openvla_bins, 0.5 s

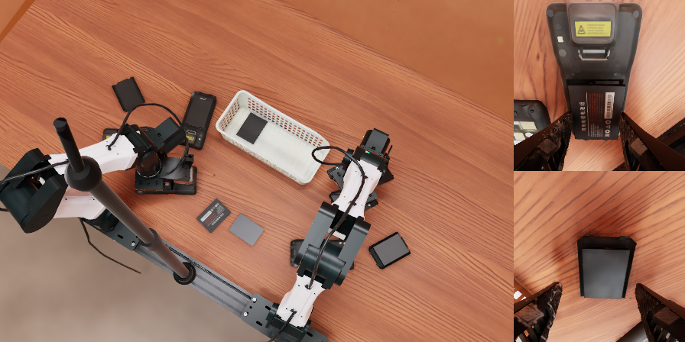R 225 55 1396, 1 27 96, 47 85 -25, 75. L -249 17 1411, -1 29 96, -1 96 -29, 52. Camera 1394, 0 -28 -96

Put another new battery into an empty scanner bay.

128 128 128 128 128 128 200 129 127 127 129 129 127 121
